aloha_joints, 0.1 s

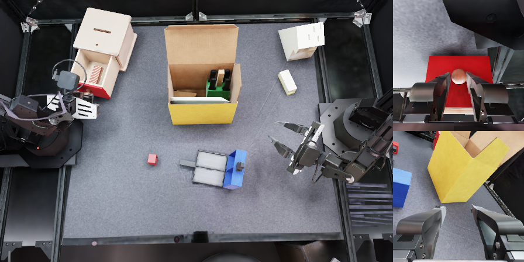R joints 60 -3 64 -77 82 121, -28 -210 133, 60 75 -29, 76 -41 51, 40. L joints -17 -34 81 55 60 -128, 128 359 54, 68 -17 -71, 25 97 0, 24. Camera -285 9 1010, 29 0 -96, -2 -100 -1
[-0.301, -0.589, 1.417, 0.956, 1.051, -2.240, 0.44, 1.042, -0.047, 1.116, -1.335, 1.424, 2.103, 0.74]

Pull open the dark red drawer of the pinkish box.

[-0.301, -0.585, 1.417, 0.957, 1.049, -2.240, 0.00, 1.014, -0.082, 1.106, -1.293, 1.404, 2.051, 0.75]
